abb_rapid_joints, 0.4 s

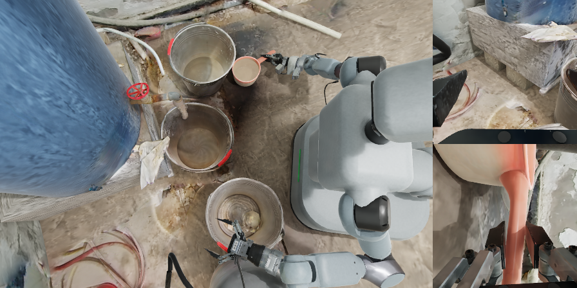R joints -85 61 45 35 -66 26 47, 237 -647 85, 92 -28 -28, 27 -8 96, 21. L joints 98 -62 -73 -134 -38 35 26, 422 331 544, 93 -26 -27, -27 -96 -2, 101. Camera 408 255 1516, 3 -24 -97, -99 -11 0
T_ROB_R: MoveAbsJ [-85.4,61.4,44.7,35.4,-66.3,25.8,47.1], vmax, fine, tool0;
T_ROB_R: g_MoveTo 21.3;
T_ROB_L: MoveAbsJ [98.4,-62.3,-72.8,-134.5,-38.3,35.4,26.0], vmax, fine, tool0;
T_ROB_L: g_MoveTo 101.4;

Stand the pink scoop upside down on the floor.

T_ROB_R: MoveAbsJ [-85.2,61.5,44.4,34.7,-66.2,26.2,47.5], vmax, fine, tool0;
T_ROB_R: g_MoveTo 0.0;
